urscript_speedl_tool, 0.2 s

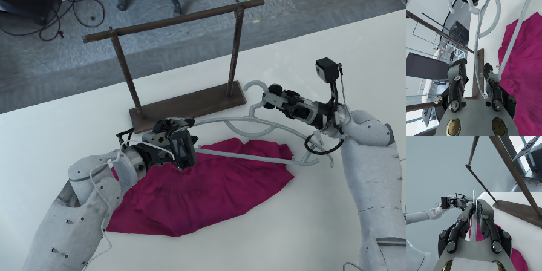R 143 667 380, -94 -22 27, 5 67 74, 6. L -33 715 318, 72 32 62, 27 69 -67, 36. Camera 918, 0 92 39, 100 0 0

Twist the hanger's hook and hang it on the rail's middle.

speedl(in_tool([0.022, -0.053, 0.048, -0.26, 0.15, -0.32]), a=5) # right
rq_move(255) # right
speedl(in_tool([0.004, -0.028, -0.237, 0.00, 0.00, 0.00]), a=5) # left
rq_move(178) # left
